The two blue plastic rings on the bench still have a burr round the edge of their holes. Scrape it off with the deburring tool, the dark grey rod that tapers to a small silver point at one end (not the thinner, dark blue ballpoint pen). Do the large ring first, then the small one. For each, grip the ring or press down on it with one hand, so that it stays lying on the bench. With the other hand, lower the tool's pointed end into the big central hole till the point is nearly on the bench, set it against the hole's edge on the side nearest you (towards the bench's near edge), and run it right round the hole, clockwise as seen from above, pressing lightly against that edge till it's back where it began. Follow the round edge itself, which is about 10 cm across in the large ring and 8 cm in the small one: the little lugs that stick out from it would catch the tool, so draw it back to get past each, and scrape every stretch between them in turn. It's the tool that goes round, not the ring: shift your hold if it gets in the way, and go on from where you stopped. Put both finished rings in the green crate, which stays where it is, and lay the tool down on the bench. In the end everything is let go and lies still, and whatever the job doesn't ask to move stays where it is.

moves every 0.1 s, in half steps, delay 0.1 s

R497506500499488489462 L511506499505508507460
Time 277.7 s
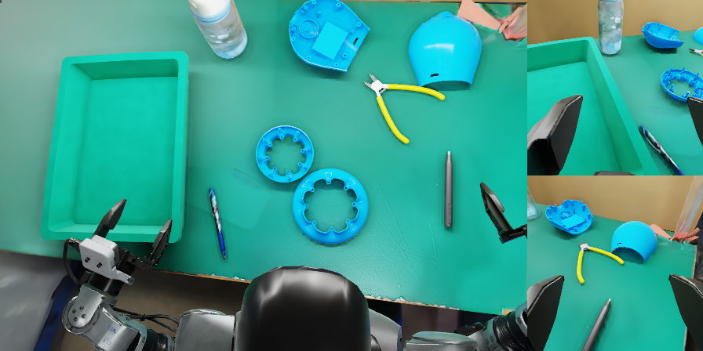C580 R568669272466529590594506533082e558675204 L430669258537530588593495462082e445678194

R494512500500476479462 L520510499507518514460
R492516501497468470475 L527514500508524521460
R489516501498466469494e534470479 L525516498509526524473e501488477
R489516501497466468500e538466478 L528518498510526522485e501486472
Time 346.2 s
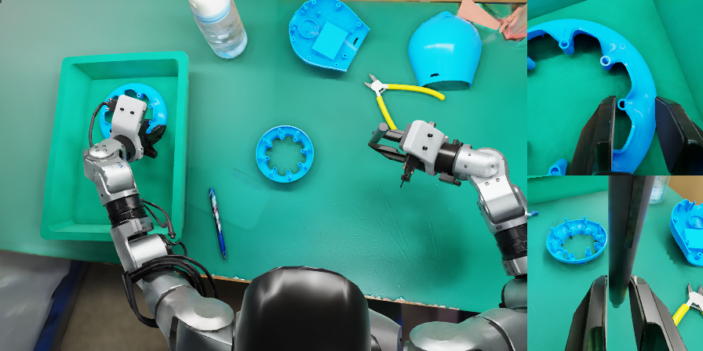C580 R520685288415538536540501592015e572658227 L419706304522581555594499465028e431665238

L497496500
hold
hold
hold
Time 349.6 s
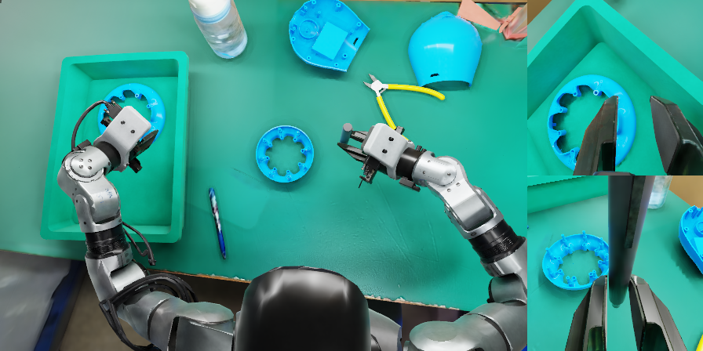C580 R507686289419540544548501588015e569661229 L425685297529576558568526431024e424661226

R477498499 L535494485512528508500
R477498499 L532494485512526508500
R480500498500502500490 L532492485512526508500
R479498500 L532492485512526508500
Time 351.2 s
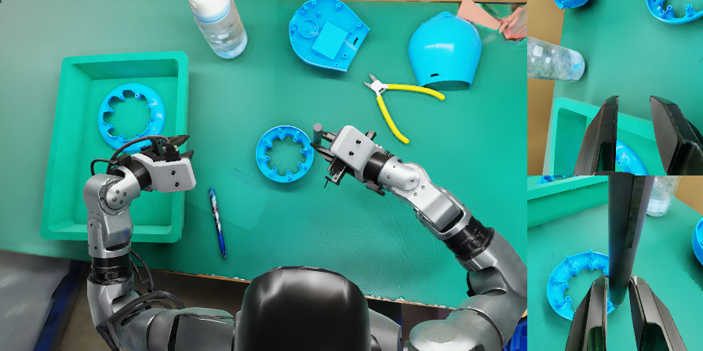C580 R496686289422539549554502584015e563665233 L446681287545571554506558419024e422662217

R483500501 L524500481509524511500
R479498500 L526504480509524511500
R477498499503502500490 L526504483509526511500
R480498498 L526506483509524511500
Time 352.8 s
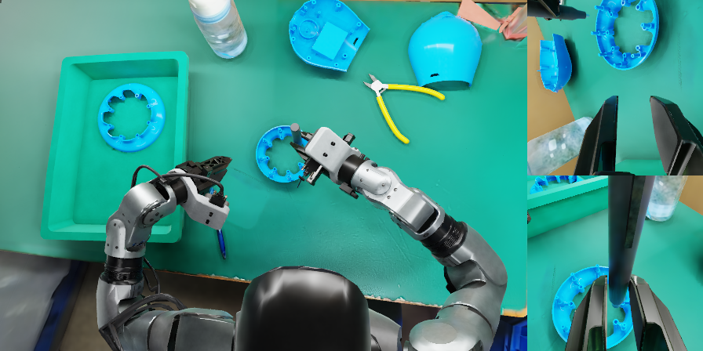C580 R487686290425539553559502581015e556669235 L461689278553573544454568443024e424664215

R486498498 L512524492503510503500
R487498499 L511522491501510501500
R489498498 L509518492500506500500
R489498498 L509516492500506500500
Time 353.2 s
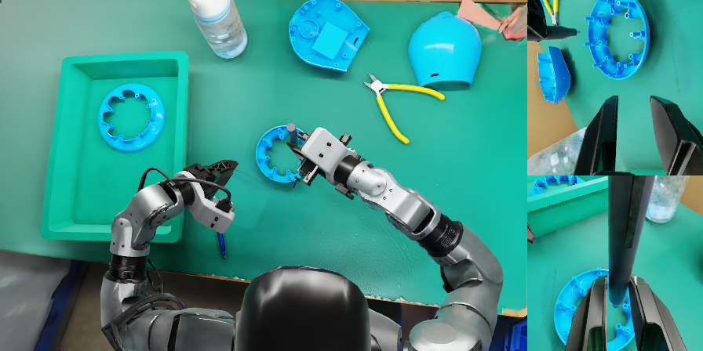C580 R486686290425539554559502581015e555669236 L463692276553573543448568449024e424665215

R490498499 L508516494500506500500
R489498498 L509516492500506500500
R490498499501500499490 L508516494500504500500
R490500499 L508514494500504500500
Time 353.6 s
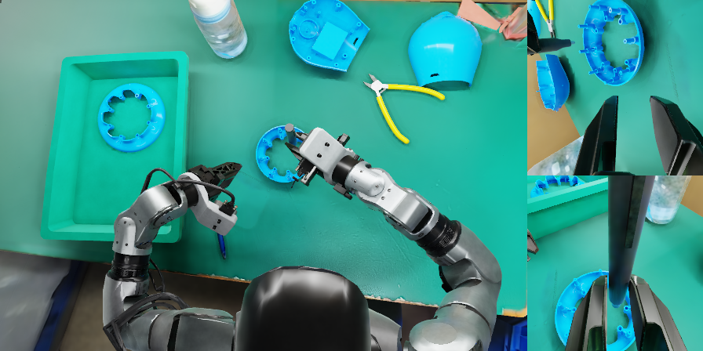C580 R485686290425539554559502580015e555669236 L464694276554574541444568452024e425666216

R490498499 L508512494500504500500
R489498498 L508512494500506500500
R489498498 L508514494
R489498498 L508514494501504499500
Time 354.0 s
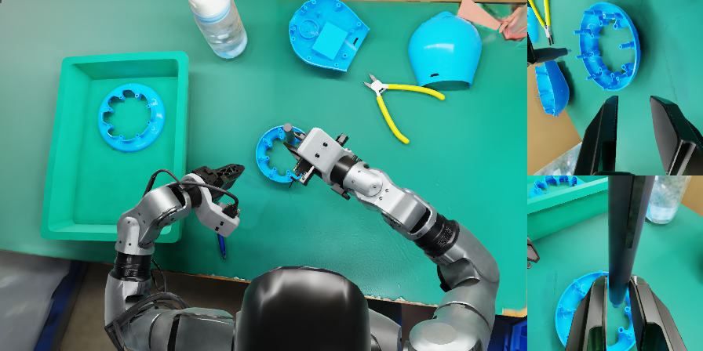C580 R485686290426539554560502580015e554670236 L465695275553574541441567455024e425666216

R490498499 L508514494500504497500
R490498499 L509514492500504500500
R490500499501500499490 L508514491499504499500
R490500499 L509512492500504500500
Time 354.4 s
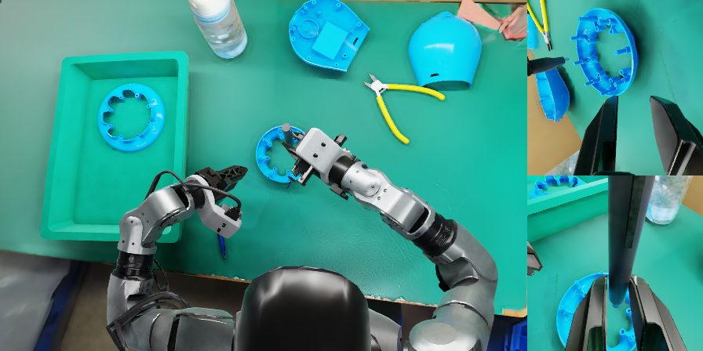C580 R484686290426539554560502580015e554670236 L466697275554574540439567458024e426667216

R491498498 L508510494
R493498499 L505508494
R493498499 L505504497
R491496498 L504504496
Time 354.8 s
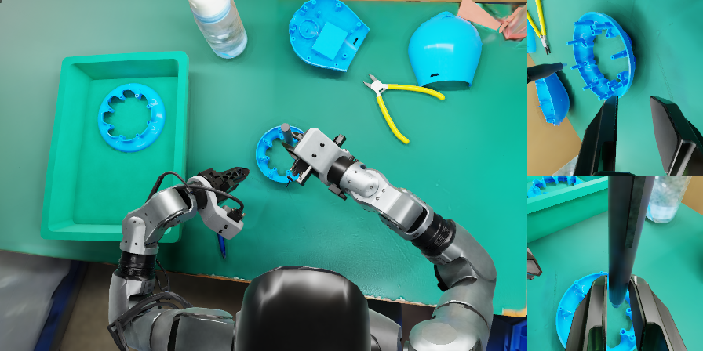C580 R484686290427540555560502580015e553670236 L466698274553575540437567459024e426667216

R494498498 L504504496
L504504496
L503504497
hold
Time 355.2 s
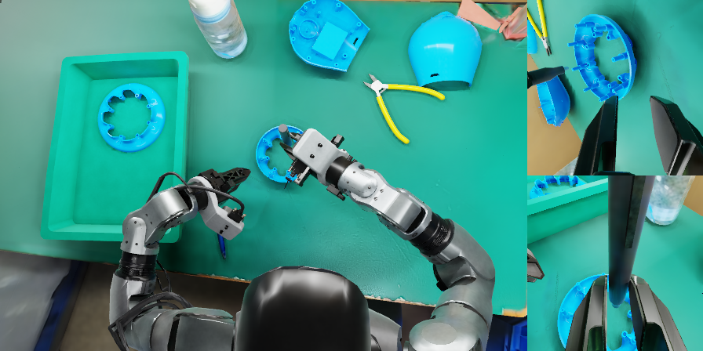C580 R483686289426540555560501580015e553670237 L467698274554574540438567459024e426668216

hold
hold
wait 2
R499506499 L507508504499502499500
R499512499 L512516508
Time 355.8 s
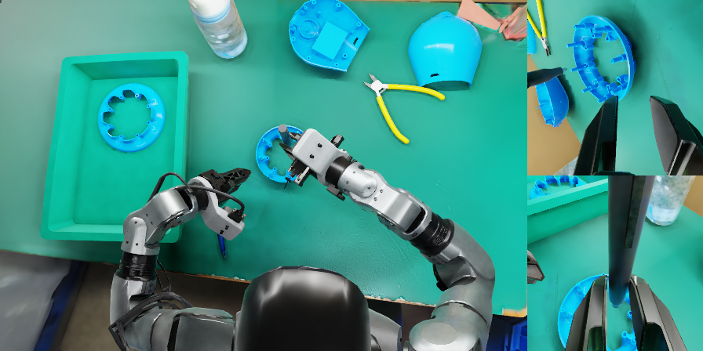C580 R483686289426540555560501580015e553670237 L467699274554574539439567458024e426668216

R499516499 L515522510499504499500
R501520499 L513526509
R501516499 L507518507
R501518499 L506516505
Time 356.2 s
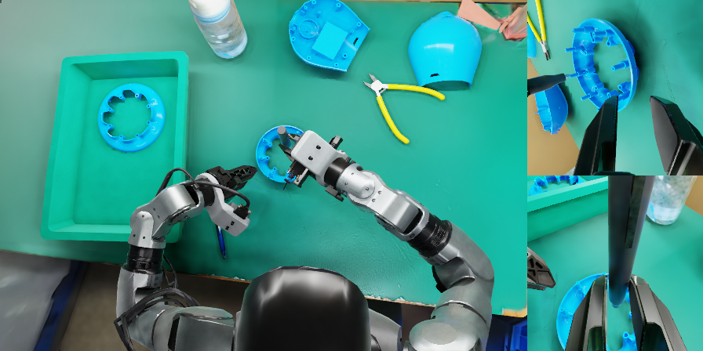C580 R483687289426539555560500580015e553671236 L470702275557573538439568459024e428670218

R501520499 L507514507501502501500
R501522499 L509516508
R501520499499500501490 L509516508
R501518499 L506512505
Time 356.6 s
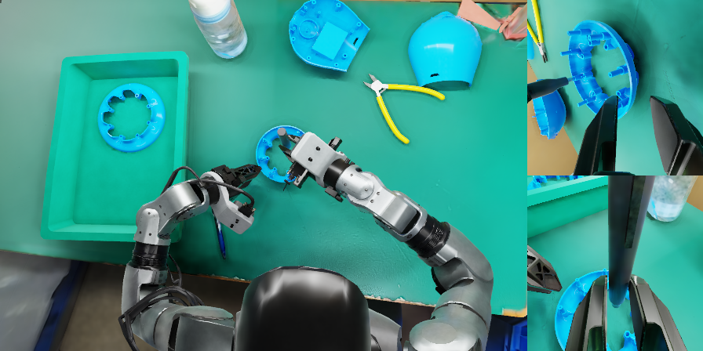C580 R482690289426539555560500580015e552671235 L471704276557573537440568459024e429671219

R501518499 L504508504
R501518499 L503506505
R503518497 L505506507
R503518497 L505506507
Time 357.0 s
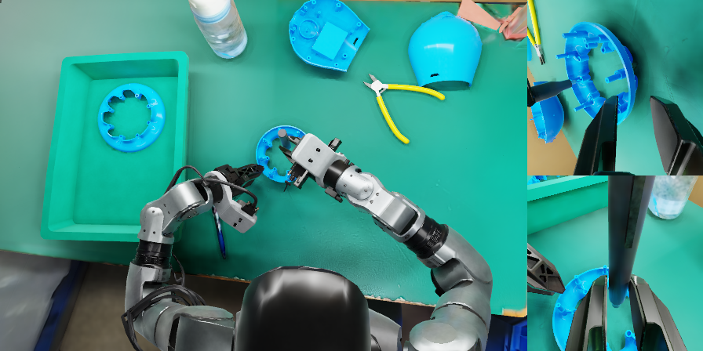C580 R482692289426539555560500580015e552672235 L472706277557573537439568459024e430672220

R501516499 L503508505
R501516499 L503506505
R501516499 L503506505
R503518497 L503504505
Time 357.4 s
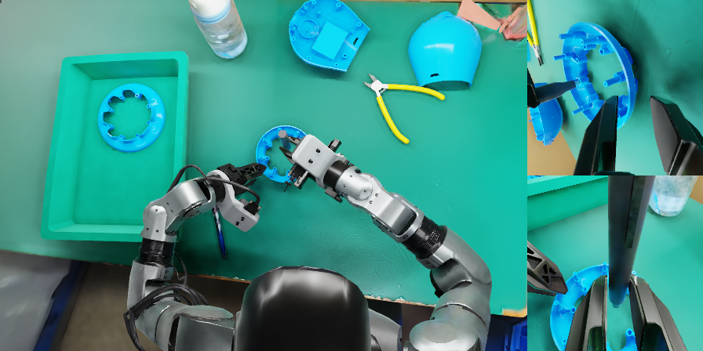C580 R482693289426538555560500580015e552672234 L473707277557573537439568459024e431673220

R503518497 L504506504
R503518497 L505506507
R501518499 L505506507
R501518499 L505506507
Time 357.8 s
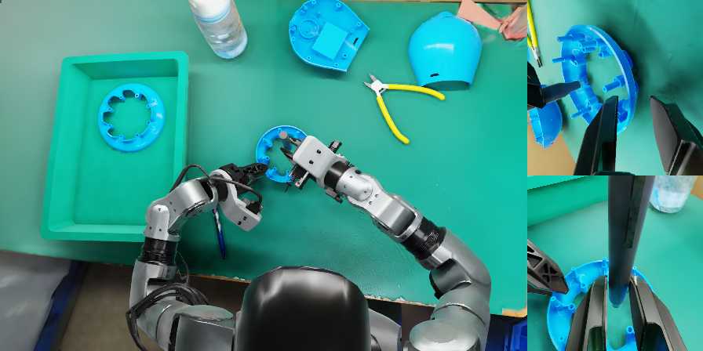C580 R483695289426539555560500580015e552673234 L474708277557573537439568459024e432673221

R503516497 L503504505
R503512497 L502502504501502501476
R503508497 L500500503500502503476
R501506499 L499502501500502503487
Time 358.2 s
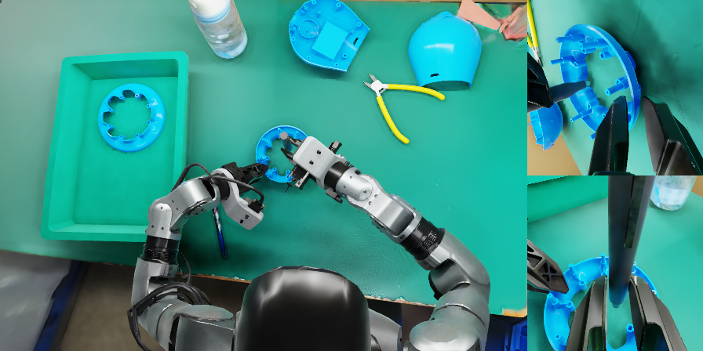C580 R483697289426539555560500580015e552673233 L475709278558573537439569460012e432673221

R500506497 L497502500499500504490
R501506499 L497502500500500503490
R503506497 L497502500500500503490
L497502500498500506490
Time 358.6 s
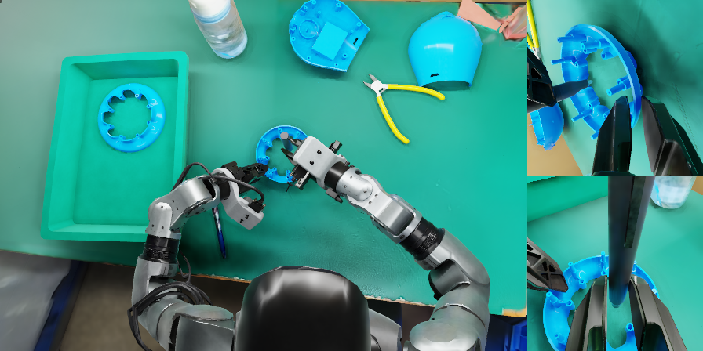C580 R483697289426539555560501580015e552673233 L475708278558573537439568460010e432673222

L499504501495500509490
L499502501496500507490
hold
L499504499
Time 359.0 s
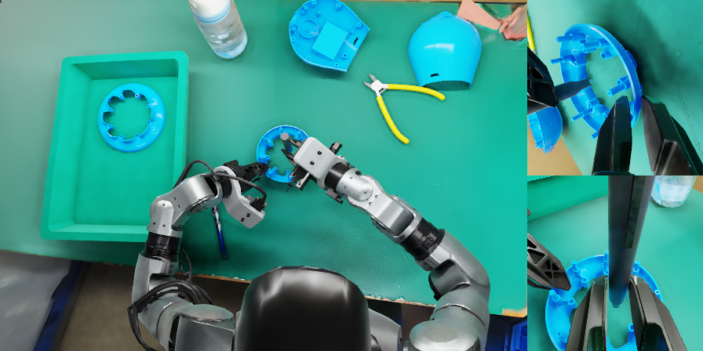C580 R483698289426539555560501580015e552673233 L475708279555575536436566460010e432673223

L499504499
L499504499
L499504499
hold
L499504499
R494506489490500499490 L499502499
R486512477477500499490 L499502499
R482514468469498496490 L499504499
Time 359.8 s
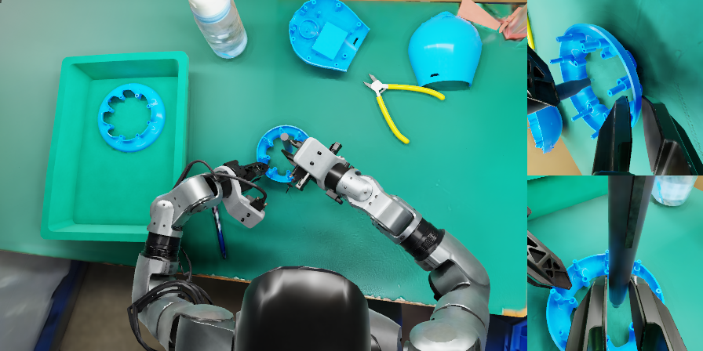C580 R482699288426541554560503580015e551673233 L475708279555575536436566460010e432673223

R481510470467498498490 L499504499
R490504472479500500490 L499504499
R493500472487500502490 L499504499
R496498478 L499504499
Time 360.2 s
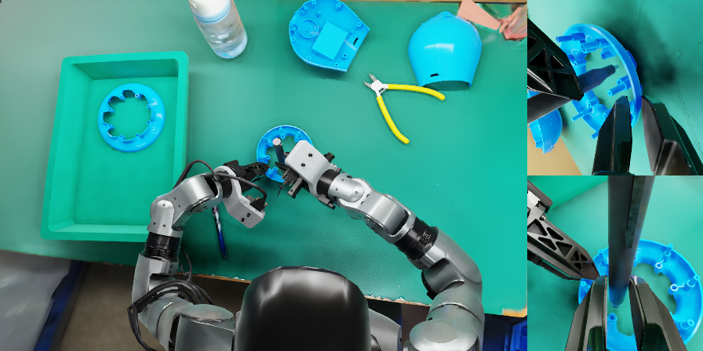C580 R479700282426549546559516579015e549674234 L475708279555575536436566460010e432673223

R496504480497500503490 L499504499
R492504488 L499504499
R488504489500498503490
R487506491
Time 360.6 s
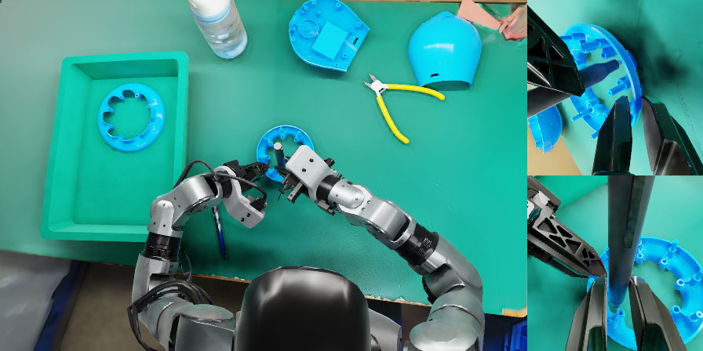C580 R479700281426548547561516578015e550674232 L475708279555575536436566460010e432673223

R484504494
R491504498498498506490 L499502499
R499502504498496506490 L499504499
R506500511501498508490 L499504499
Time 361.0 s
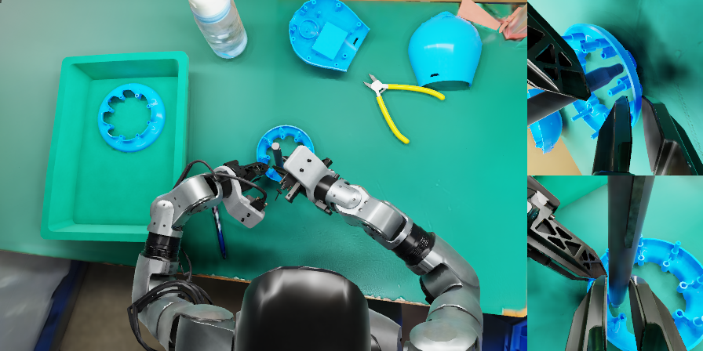C580 R478701281426547548561517578015e549675232 L475708279555575536436566460010e432673223

R511500518501498508490 L499502499
R506494521506502511490 L499504499
R501494523508504509490 L499504499
R494494516509504511490 L499504499
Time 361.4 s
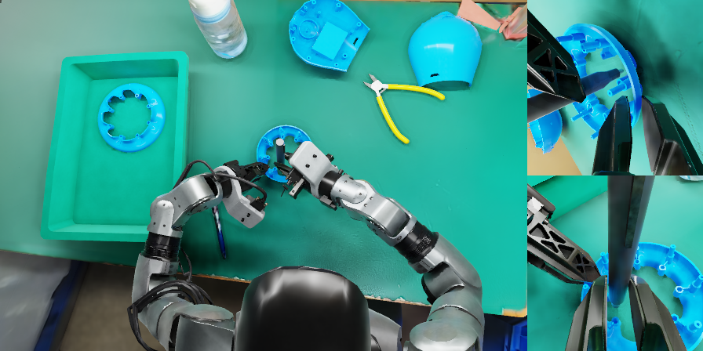C580 R479700283423542547559520579015e549675232 L475708279555575536436566460010e432673223

R486496509508502509490 L499502499
R484498500507502507490 L499502499
R482502490504502504490 L499504499
R484504488 L499504499
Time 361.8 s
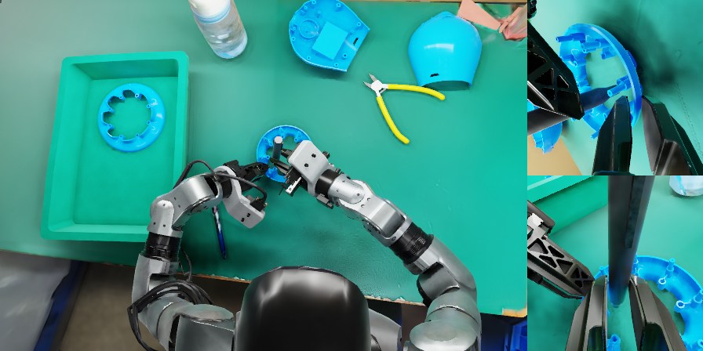C580 R477699285421536550559519579015e548676231 L475708279555575536436566460010e432673223

R484502491
R487500499503500500490 L499504499
R487500502 L499504499
R488500505 L499504499
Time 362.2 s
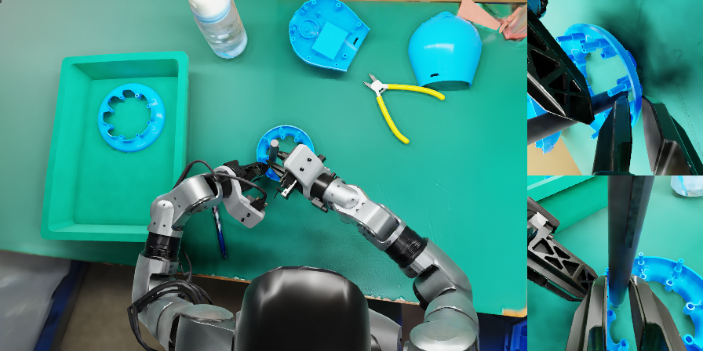C580 R475700284422535552560519578014e546677230 L475708279555575536436566460010e432673223

R488500505
R496502502501496499490 L499502499
R503502500 L499502499
R511500502504498498490 L499504499
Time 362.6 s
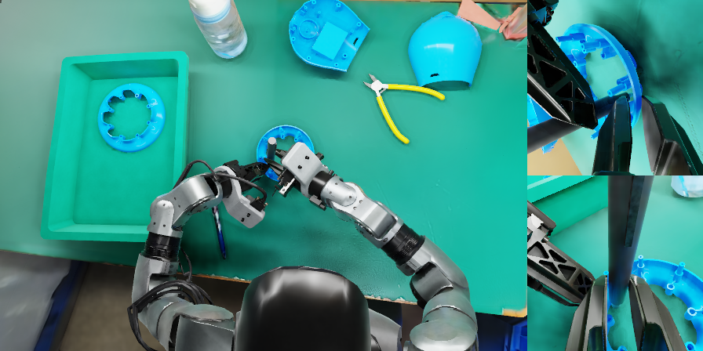C580 R474700285422535552560518578015e546676231 L475708279555575536436566460010e432673223

R519498506505500497490 L499504499
R513494512507500495490 L499504499
R505490515507500495490 L499502499
R496492520507498495490 L499504499
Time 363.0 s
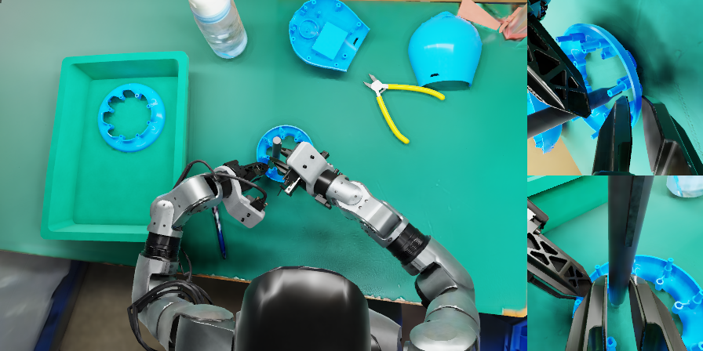C580 R477700286422535552560515579015e547676231 L475708279555575536436566460010e432673223

R493496520507500495490 L499504499
R485500514505500494490e479502508 L499502499
R479500508505500497490 L499502499
R482500508504500496490 L499504499
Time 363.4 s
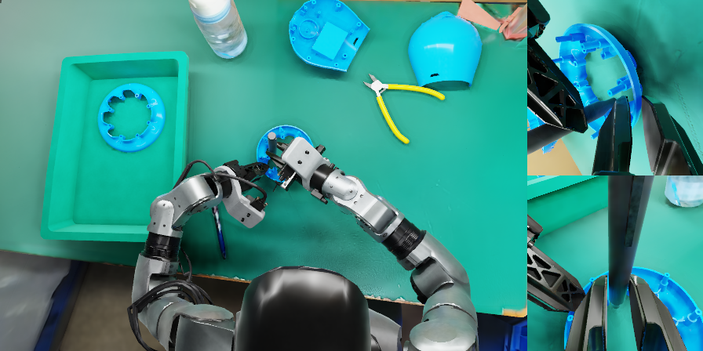C580 R475699288423535553560511580015e545676233 L475708279555575536436566460010e432673223

R489502509504500496490 L499504499
R494500510 L499504499
R495502512 L497504497
R499502513503500497490 L497504497
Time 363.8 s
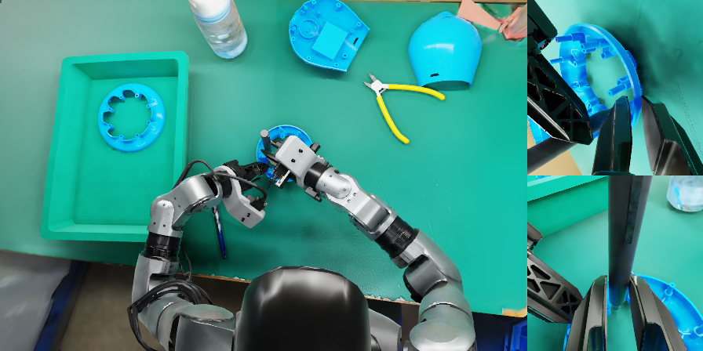C580 R473700289423535553559510580015e543676233 L475708279555575536436566460010e432673223

R502502513 L498504496
R503502505504500496490 L500502497
R506502500505500497490 L500502497
R508498494507500495490 L500502497
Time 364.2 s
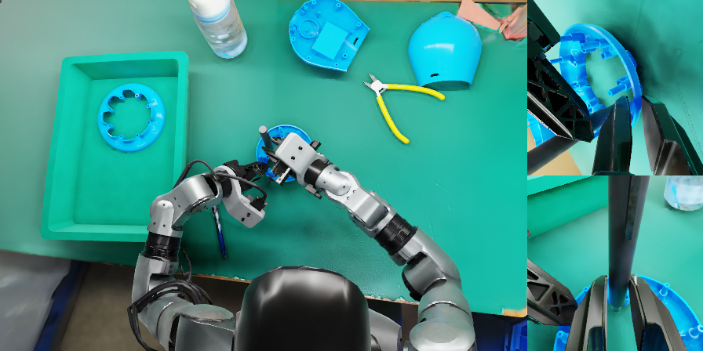C580 R473701291424536554560508580015e543675234 L475708279555575536436566460010e432673223

R509494490508500497490
R509492490507500495490
R508494491
R504496496
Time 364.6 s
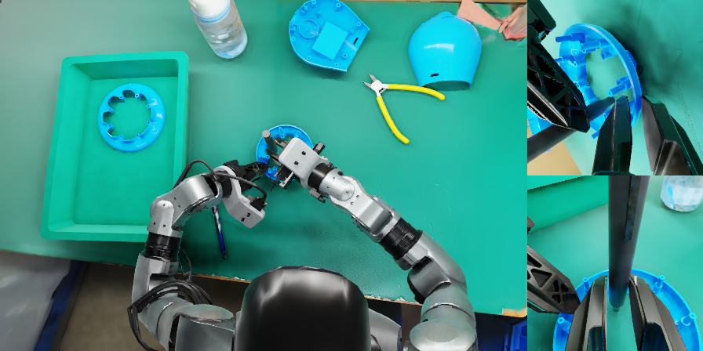C580 R475700289425535555560504580015e544676233 L475708279555575536437566460010e432673223

hold
hold
hold
R502500504505498497490
R502500510508498494490
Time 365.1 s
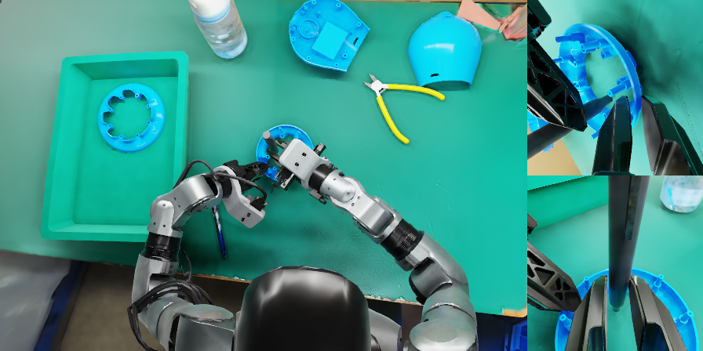C580 R476700289425535555560503580015e545676233 L475708279555575536437566459010e432673223

R502500515509500492490
R504500520508500494490
R497500521507500495490
R489498525507500495490
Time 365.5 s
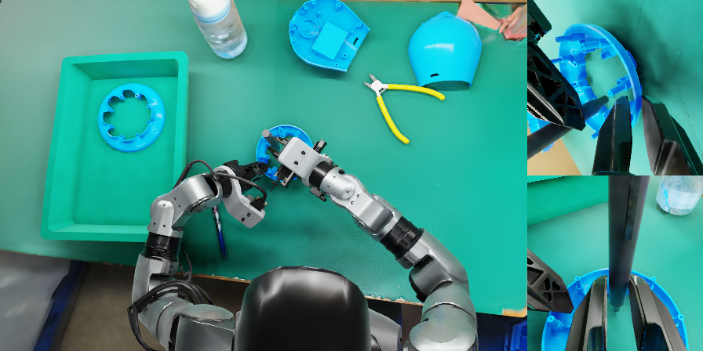C580 R476700291426536557560498580015e545675234 L475708279555575536437566459010e432673223

R487498521505500497490
R493500517
R499500513504500498490
R504500514
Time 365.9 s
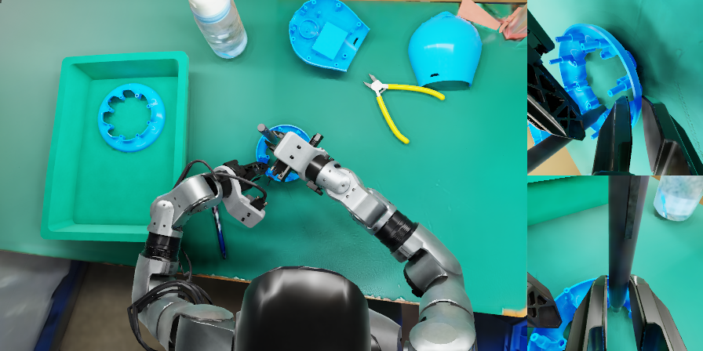C580 R475700294426535557560495580015e543674236 L475708279555575536437566459010e432673223

R509500514
R512502513504502496490
R512502508504502496490
R510504501505502494490
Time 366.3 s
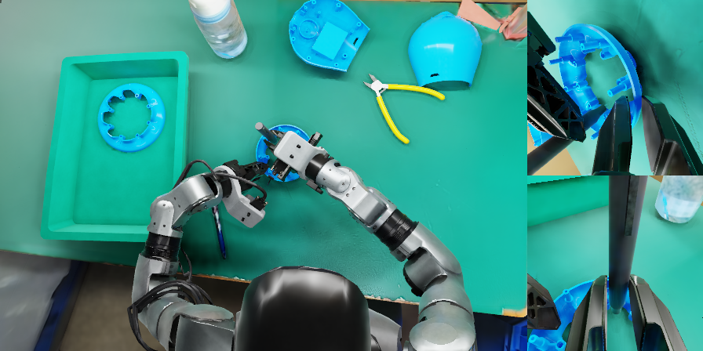C580 R474700294425535557559495581015e543674236 L475708279555575536437566459010e432673223

R508502499504502496490
R501498490504500498490
R502496489504500498490
R502496486505500497490
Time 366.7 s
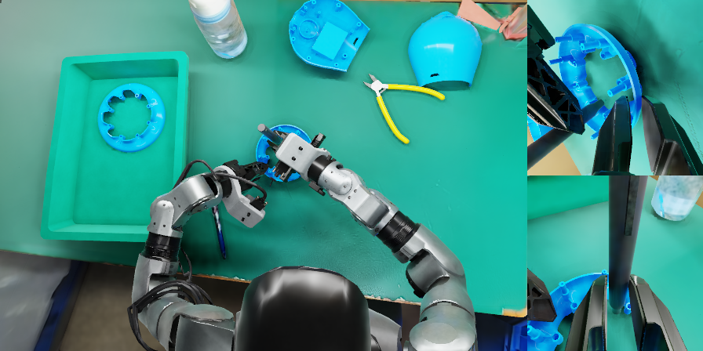C580 R476701294427535558559492580015e544675235 L475708279555575536437566459010e432673223

R503496487505500497490
R501496490
R498496496
hold
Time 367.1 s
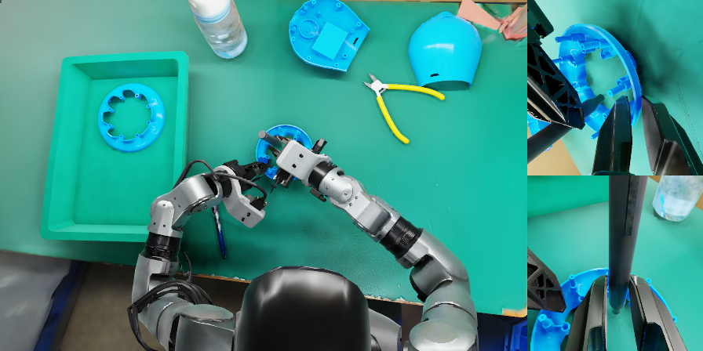C580 R476700292427535559559489580015e545675234 L475708279555575536437566459010e432673223

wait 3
R506498502503500497490
R510498501505500497490
R513496503505500497490
R514496505505500497490
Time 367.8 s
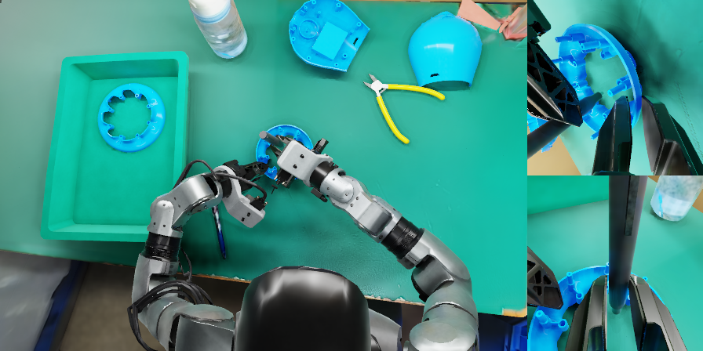C580 R478700292428535560559487579015e546675234 L475708279555575536437566459010e432673223

R511496515
R506496521
R504498525503500500490
R507498522
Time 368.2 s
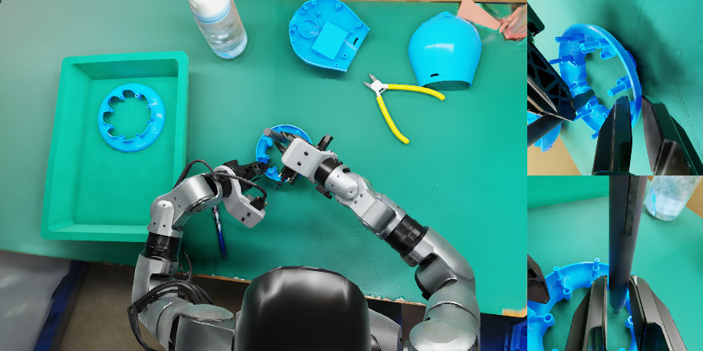C580 R480700294428535560559484579015e547674234 L475708279555575536437566459010e432673223

R509500514
R512500508
R512498505
R514500505503502500490
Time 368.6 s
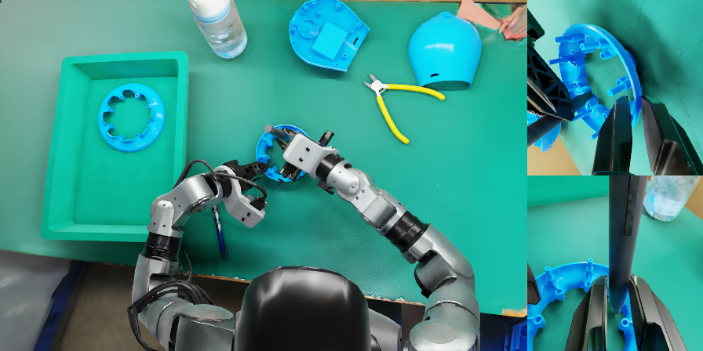C580 R480700295427535559558484580015e547674235 L475708279555575536437566459010e432673223

R508500499
R504502496
R496502486
R492500479503502497490
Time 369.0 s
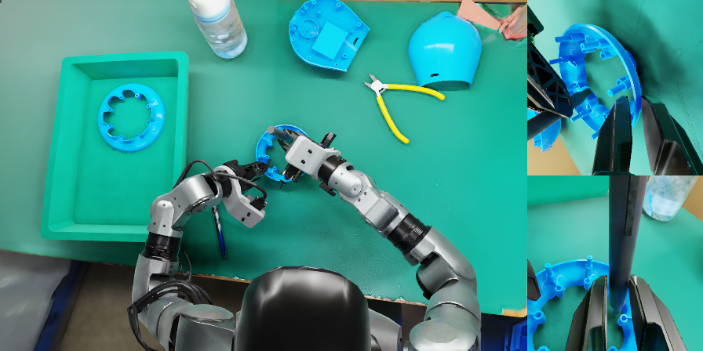C580 R481701294428534560559483579015e547674234 L475708279555575536437566459010e432673223

R496496478
R504494480
R515496486
R518496492
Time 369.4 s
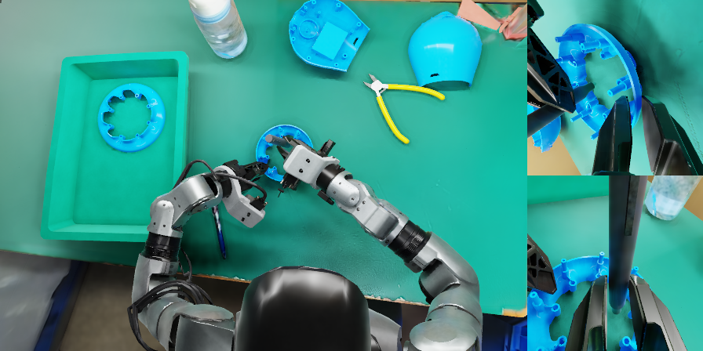C580 R481700291429535561559481579015e549675232 L475708279555575536437566459010e432673223

R517496502
R516496509499500504490
R515500510
R518504510
